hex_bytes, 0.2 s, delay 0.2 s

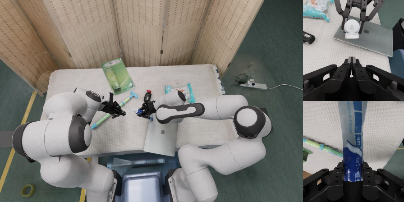R -50 1037 513, -71 70 3, -4 0 -100, 27. L -161 1029 502, 72 69 -3, 10 -14 -99, 1. Camera 1198, 2 86 50, 100 -2 0

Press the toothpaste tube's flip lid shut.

7FC8068037FB7F1800FFF8CD807814800800800FFF
